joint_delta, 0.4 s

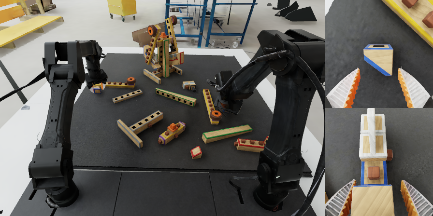R joints 13 112 48 8 29 33, 417 -300 37, 57 -41 -72, -57 -82 1, 56. L joints 6 152 135 -62 -8 -32, 550 356 42, 18 15 -97, 61 -80 -1, 47. Camera -218 11 557, 77 0 -64, 1 -100 1

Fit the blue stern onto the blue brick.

R486534511545480477499 L504470465532497498499
